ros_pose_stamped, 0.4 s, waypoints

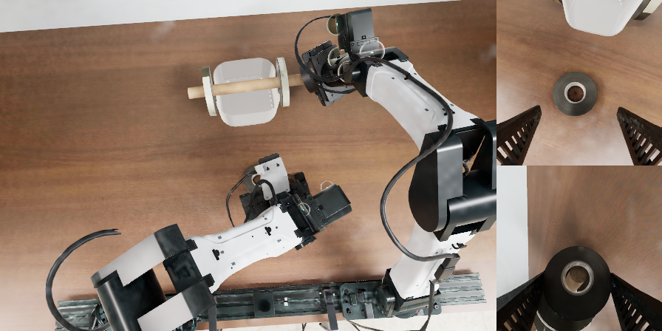R 498 -141 99, 48 29 -83, -74 -38 -56, 76. L 249 -18 63, 63 18 -76, 30 -95 2, 92. Camera 60 30 791, 31 -1 -95, -7 -100 -1
right_pose: {position: {x: 0.4977, y: -0.1414, z: 0.0991}, orientation: {x: -0.820, y: 0.493, z: -0.135, w: 0.258}}
right_gripper: {position: 0.0763}
left_pose: {position: {x: 0.2494, y: -0.0182, z: 0.0626}, orientation: {x: -0.927, y: -0.145, z: -0.344, w: 0.041}}
left_gripper: {position: 0.0916}

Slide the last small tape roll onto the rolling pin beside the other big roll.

right_pose: {position: {x: 0.5000, y: -0.1340, z: 0.0940}, orientation: {x: -0.823, y: 0.489, z: -0.133, w: 0.258}}
right_gripper: {position: 0.0354}
left_pose: {position: {x: 0.2621, y: -0.0051, z: 0.0267}, orientation: {x: -0.930, y: -0.138, z: -0.335, w: 0.058}}
left_gripper: {position: 0.0918}
